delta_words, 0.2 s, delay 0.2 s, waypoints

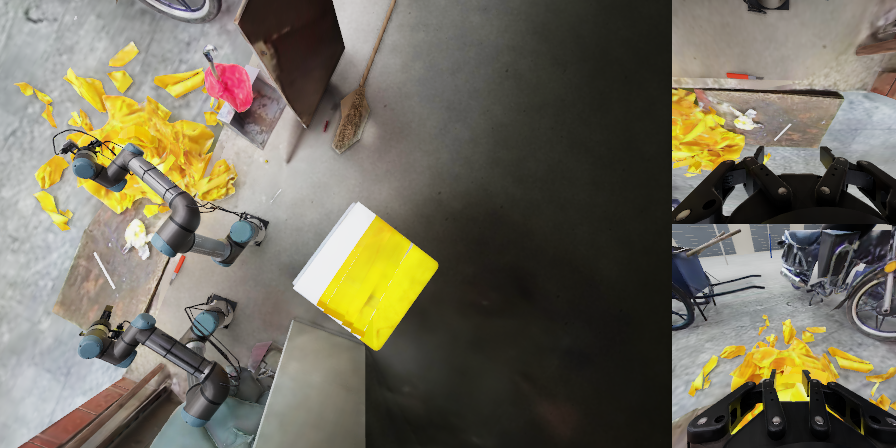R -1153 1522 427, -48 72 50, 75 4 66, 44. L -1033 1497 -359, -43 89 14, -33 -1 -94, 88. Camera 2109, 0 100 4, 100 0 0

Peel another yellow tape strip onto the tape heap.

R right 184 up 47 near 9 tipnear 3 cw 9 tipright 1 open 1
